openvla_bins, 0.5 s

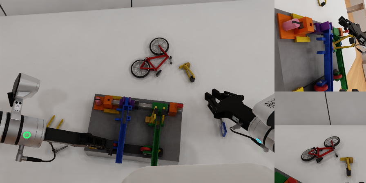R 189 11 762, -52 -44 73, 85 -38 37, 17. L -65 113 650, 87 23 43, 47 -18 -86, 13. Camera 753, 0 -43 -91

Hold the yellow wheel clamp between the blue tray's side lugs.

131 131 141 134 130 128 72 128 128 128 128 128 128 53
